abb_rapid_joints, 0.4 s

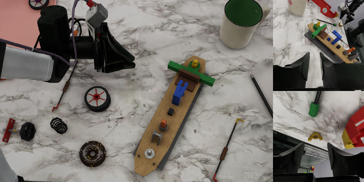R joints -15 69 38 -57 0 -56, 142 -376 60, 3 0 -100, 63 -77 2, 63. L joints -14 115 52 44 71 -8, 359 61 102, 10 -99 -11, -88 -14 45, 26. Camera 1 -1 697, 41 6 -91, 4 -100 -5
T_ROB_R: MoveAbsJ [-14.9,69.2,38.3,-56.8,-0.4,-56.0], vmax, fine, tool0;
T_ROB_R: g_MoveTo 63.5;
T_ROB_L: MoveAbsJ [-14.0,115.4,51.9,44.0,71.0,-8.1], vmax, fine, tool0;
T_ROB_L: g_MoveTo 25.5;

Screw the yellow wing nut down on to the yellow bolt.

T_ROB_R: MoveAbsJ [-15.9,69.1,38.0,-58.2,-0.4,-58.0], vmax, fine, tool0;
T_ROB_R: g_MoveTo 63.7;
T_ROB_L: MoveAbsJ [-13.6,116.4,52.1,44.5,72.8,-8.0], vmax, fine, tool0;
T_ROB_L: g_MoveTo 24.6;
